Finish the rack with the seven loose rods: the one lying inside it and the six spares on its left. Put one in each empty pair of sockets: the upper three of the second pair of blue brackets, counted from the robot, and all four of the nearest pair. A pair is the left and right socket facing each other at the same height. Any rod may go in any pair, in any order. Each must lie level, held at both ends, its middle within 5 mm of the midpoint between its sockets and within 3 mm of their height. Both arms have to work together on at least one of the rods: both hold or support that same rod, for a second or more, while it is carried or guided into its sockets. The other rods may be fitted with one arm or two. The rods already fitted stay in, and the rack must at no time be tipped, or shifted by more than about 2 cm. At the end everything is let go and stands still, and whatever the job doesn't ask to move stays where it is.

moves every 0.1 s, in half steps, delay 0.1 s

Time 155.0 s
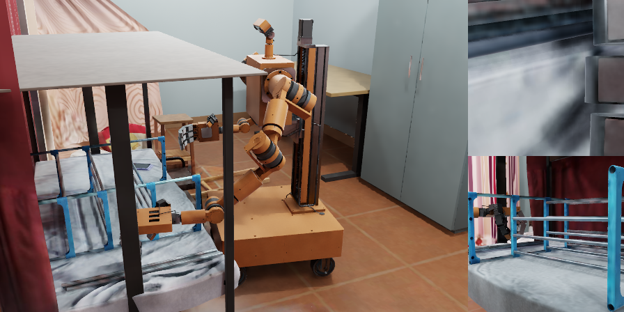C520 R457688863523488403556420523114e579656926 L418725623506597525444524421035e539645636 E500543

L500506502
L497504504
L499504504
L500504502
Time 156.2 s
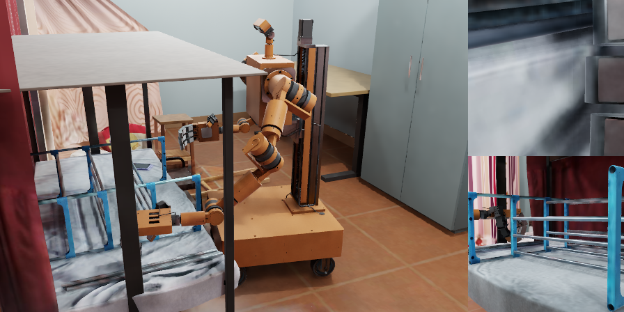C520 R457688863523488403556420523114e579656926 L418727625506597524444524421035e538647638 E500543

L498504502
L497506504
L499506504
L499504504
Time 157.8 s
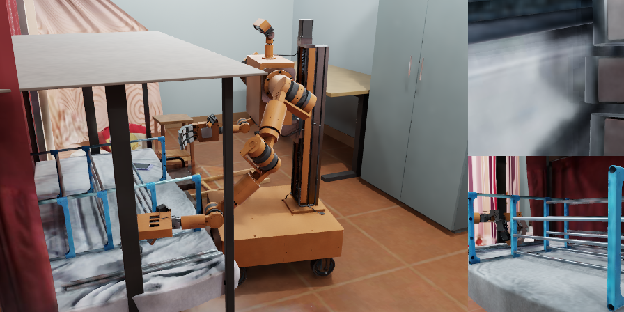C520 R457688863523488403556420523114e579656926 L418731625507597524444524421035e536650640 E500543

L500506502
L500506502
L500504500
L500504500
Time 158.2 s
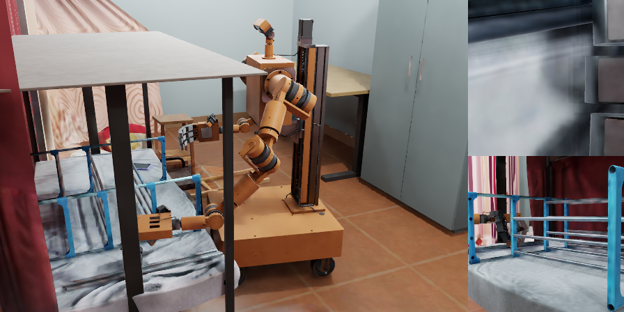C520 R457688863523488403556420523114e579656926 L418732625507597524444524421035e535650642 E500543

L500506500
L500506500
L500506502
L500506502
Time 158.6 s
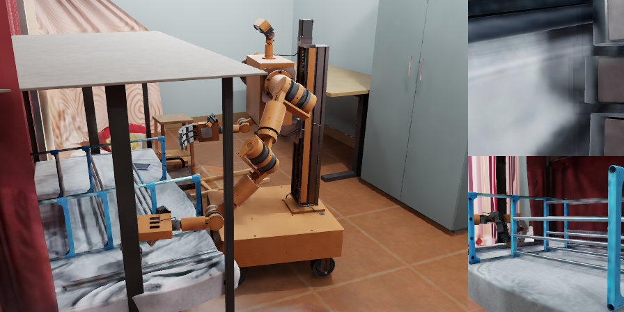C520 R457688863523488403556420523114e579656926 L417733625506597524444523421035e534651642 E500543

L500504500
L500504500
L500506500
L500500500
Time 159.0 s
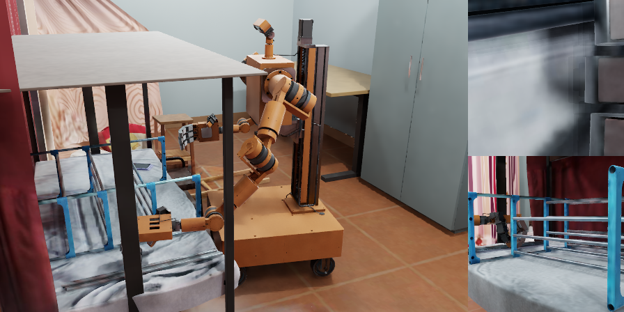C520 R457688863523488403556420523114e579656926 L417733626506597525444524421035e533651643 E500543

L500500500
hold
hold
hold
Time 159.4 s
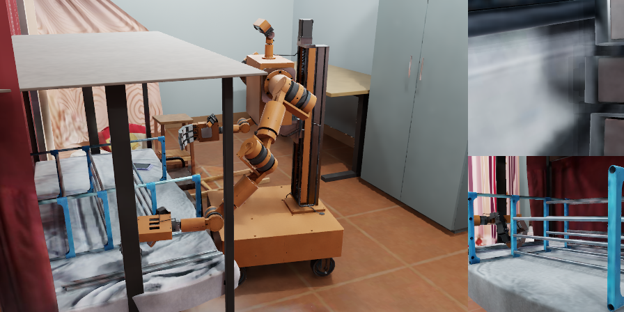C520 R457688863523488403556420523114e579656926 L417734626506597524444524421035e533652643 E500543

L511502504
L522502510
L526504513
L526506511
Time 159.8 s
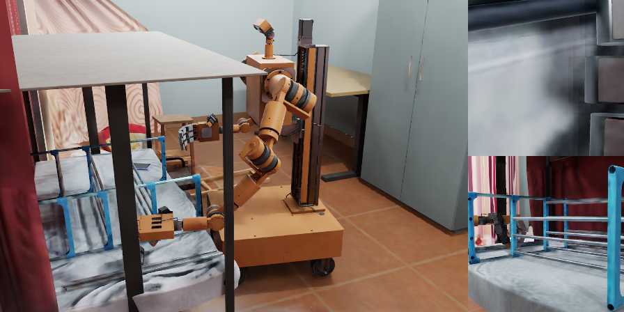C520 R457688863523488403556420523114e579656926 L420734627506597523443523421035e536651642 E500543

L527504509
L526502511
L526502511
L526504511
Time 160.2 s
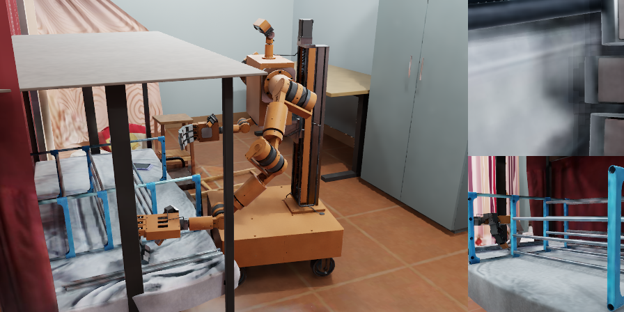C520 R457688863523488403556420523114e579656926 L425734630506597523443523421035e542650639 E500543

L524504511
L527502509
L527502509
L526502511
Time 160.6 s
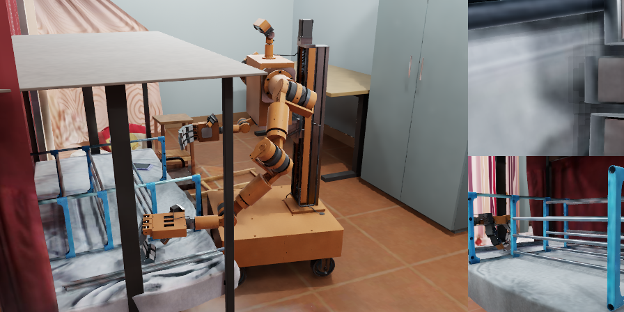C520 R457688863523488403556420523114e579656926 L430734632506597523443523421035e547649636 E500543

L526502511
L526502511
L526502511
L525502509
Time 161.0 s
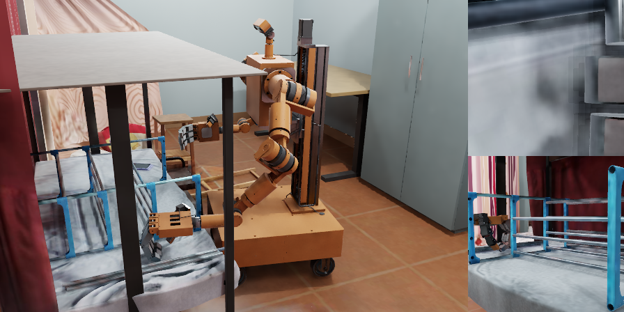C520 R457688863523488403556420523114e579656926 L435734634506597523443522421035e551648634 E500543

L525502509
L526502511
L528502511
L526502511
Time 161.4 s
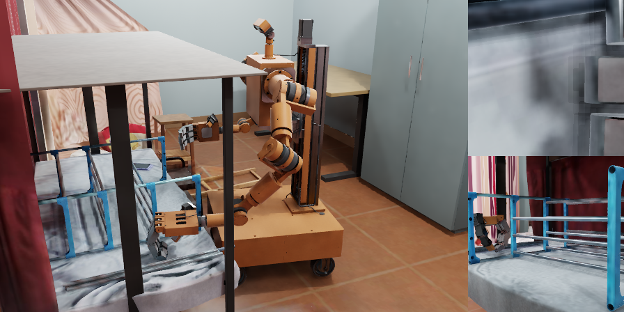C520 R457688863523488403556420523114e579656926 L441734636506597523443522421035e555647633 E500543

L526502511
L526502511
L526502511
L524502511
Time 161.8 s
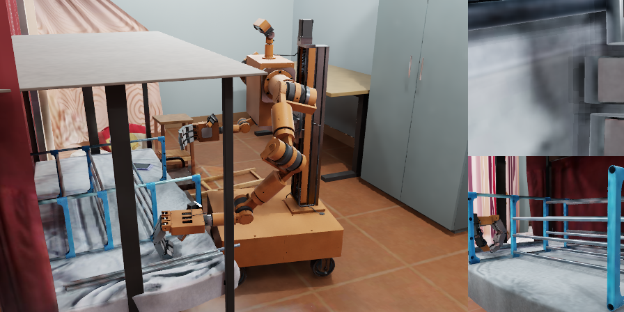C520 R457688863523488403556420523114e579656926 L446734639506597523443522421035e558645631 E500543

L524502511
L526502511
L526502511
L526502511
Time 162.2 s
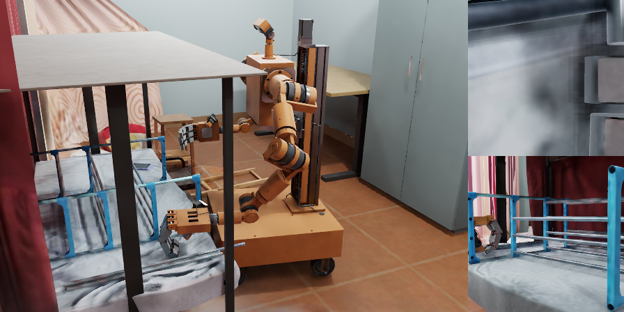C520 R457688863523488403556420523114e579656926 L451734641506597523443522421035e561644630 E500543

L526504511
L526504511
L526502511
L524502511
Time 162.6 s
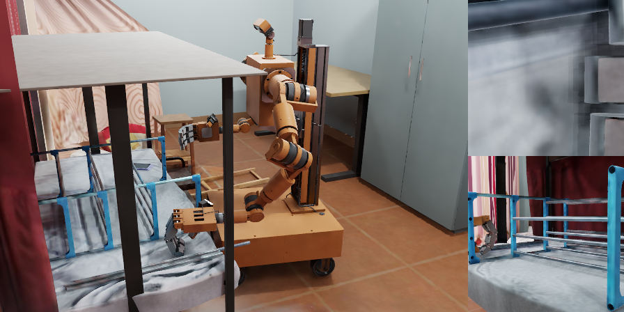C520 R457688863523488403556420523114e579656926 L457735644506597523443522421035e563643630 E500543

L524502511
L526502511
L526502511
L526502511
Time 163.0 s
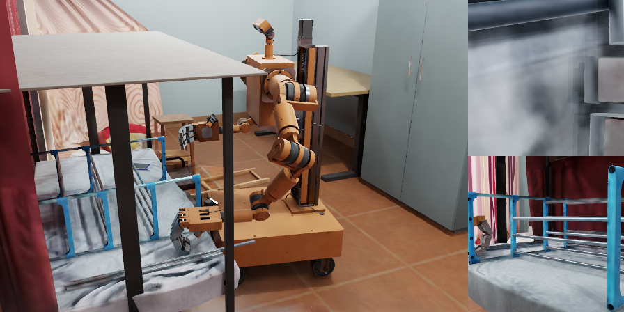C520 R457688863523488403556420523114e579656926 L462735646506597523443522421035e565641629 E500543

L528502511
L526502511
L526502511
L524502511
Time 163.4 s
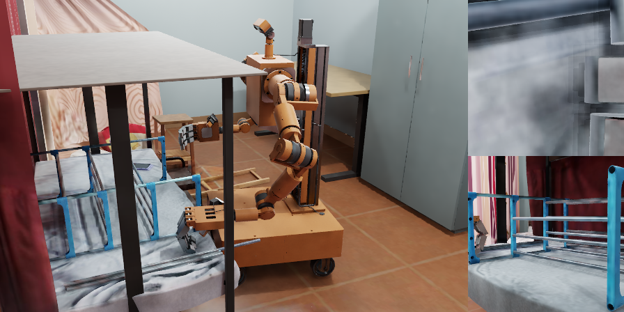C520 R457688863523488403556420523114e579656926 L467735648506597523443522421035e567640628 E500543

L522502510
L521502508
L519502508
L517500507
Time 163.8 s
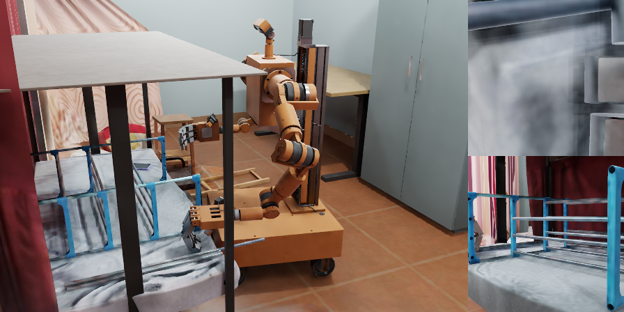C520 R457688863523488403556420523114e579656926 L472735650506597523443522421035e569640628 E500543

L515502507
L513502506
L511500506
L511500504
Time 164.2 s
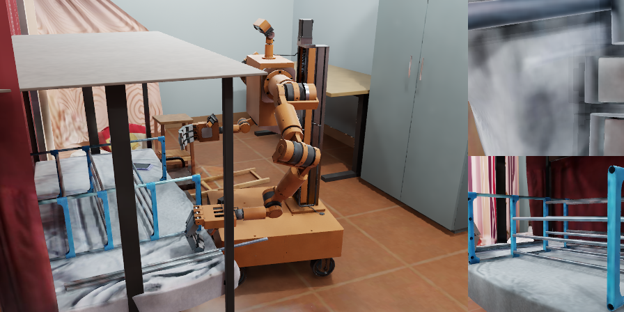C520 R457688863523488403556420523114e579656926 L475735652506597523443523421035e570639628 E500543

L511502504
L509502504
L507502503
L507502503
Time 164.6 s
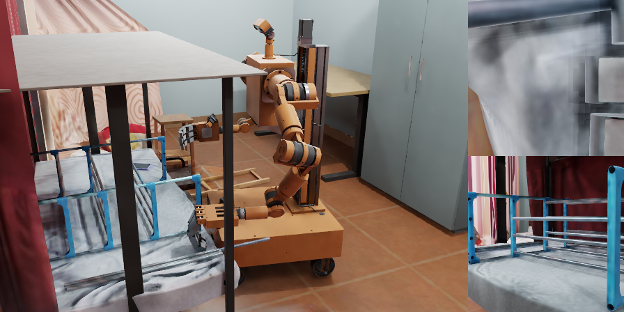C520 R457688863523488403556420523114e579656926 L477735652506597523443522421035e571639628 E500543

L506500503
L506500503
L506502503
L506502503
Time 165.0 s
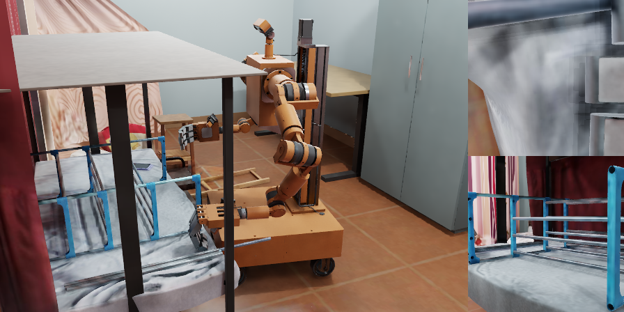C520 R457688863523488403556420523114e579656926 L478735653506597524443523421035e571639628 E500543

L506500501
L506500501
L506502503
L504502503
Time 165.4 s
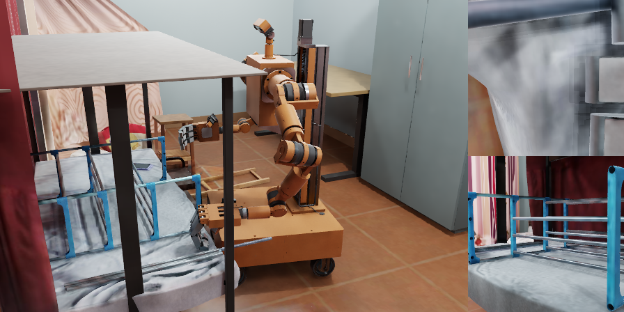C520 R457688863523488403556420523114e579656926 L479735653506597524443523421035e571639628 E500543

L504500503
L506502501
L506502501
L506502503
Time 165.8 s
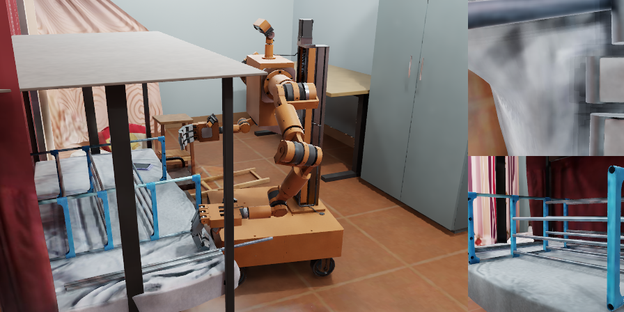C520 R457688863523488403556420523114e579656926 L480735654506597524443523421035e572639628 E500543

L504502503
hold
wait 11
L500454500
L500408500
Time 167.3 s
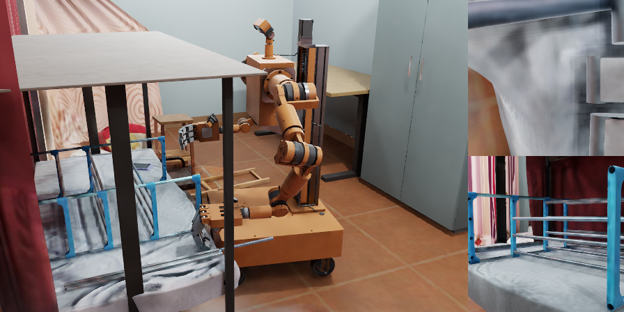C520 R457688864523488403556420523114e579656926 L481734655507597524443524421035e572638627 E500543

L502440498
L499484496
hold
hold
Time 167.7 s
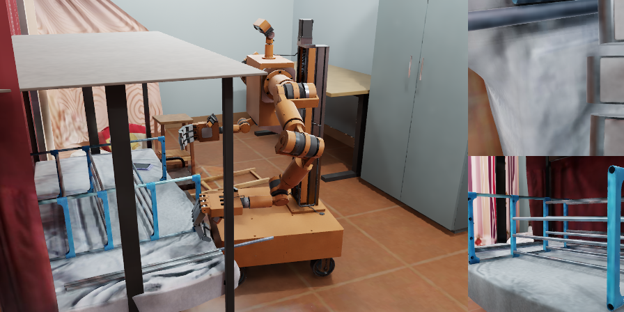C520 R457688864523488403556420523114e579656926 L481724654506597524443523421035e572629623 E500543

hold
L494498497500496502500e500506502
L484494487497488508500e497518508
L472490474495476513500e493536515
L467488461495464517500e490550522
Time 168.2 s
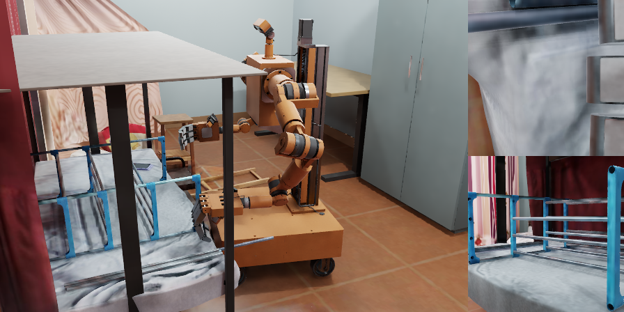C520 R457688864523488403556420523114e579656926 L479723652502597523448520417035e571632625 E500543

L471490450493454517500e486562530
L486494444491446515500e483568537
L506504444492440511500e477572545
L530516449493434503500e472572550
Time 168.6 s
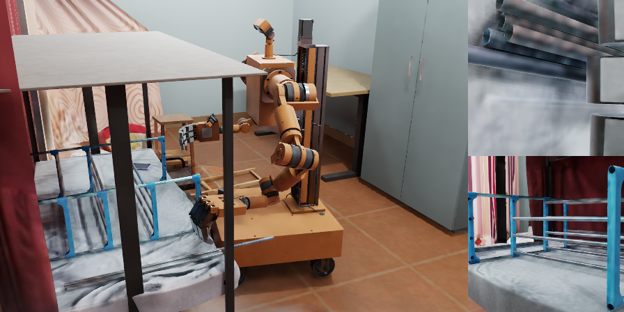C520 R457688864523488403556420523114e579656926 L475722641484598512480509403035e568645631 E500543

L554526463497432495500e471568556
L572534483500436490500e471564558
L581538501501440484500e469556555
L585534516502448480500e472546554
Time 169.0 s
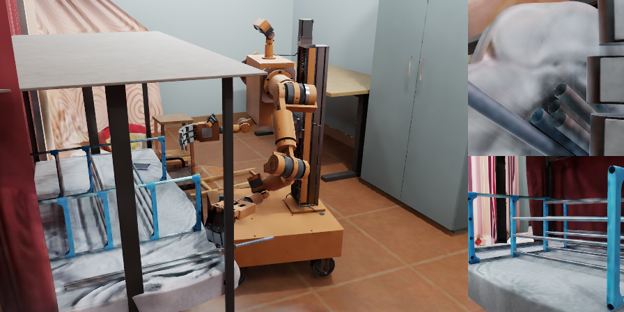C520 R457688864523488403556420523114e579656926 L488728634487599500528504404035e563658643 E500543

L576528528503458482500e475536546
L558520527503468484500e481526535
L533512520504482491500e488514520
L511504508502494498500e497504507
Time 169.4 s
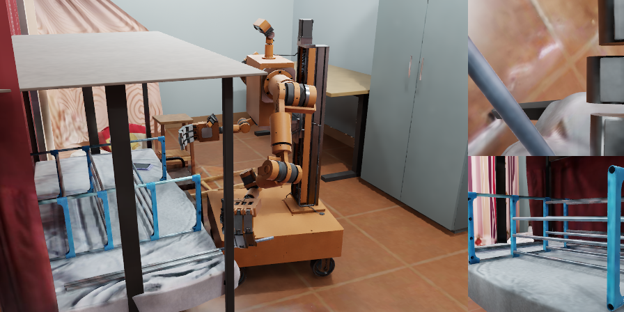C520 R457688863523488403556420523114e579656926 L503733638500600500555500416035e558666651 E500543

hold
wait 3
L502506498
L502510498
L502510498
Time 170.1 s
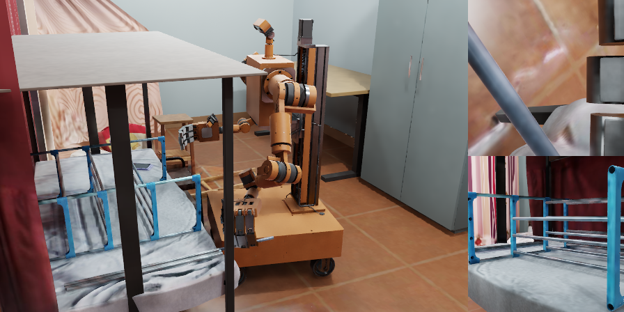C520 R457688863523488403556420523114e579656926 L503734638500600500556500417035e558666652 E500543

L500510498
L500510498e516508511
L502508498e518510512
L502508498
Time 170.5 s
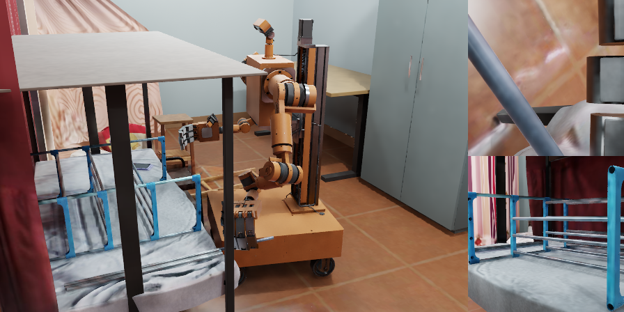C520 R457688864523488403556420523114e579656926 L503736638500600500556500417035e559667653 E500543

L500506498
L502506498
L502506500
L500504500
